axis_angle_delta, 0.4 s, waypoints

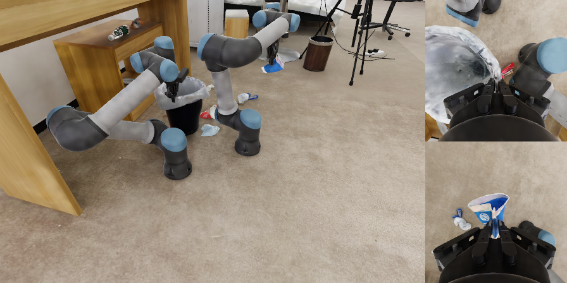R 248 -487 388, -13 -7 -99, -94 33 10, 13. L 184 141 314, 10 -8 -99, -76 64 -13, 7. Camera -853 399 885, 71 -32 -63, -41 -91 0

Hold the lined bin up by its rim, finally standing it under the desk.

right position: 2.2 7.7 2.8; rotation: -0.86 -0.22 0.47 6.3; gripper: 0.0
left position: 0.0 0.0 0.0; gripper: 0.0
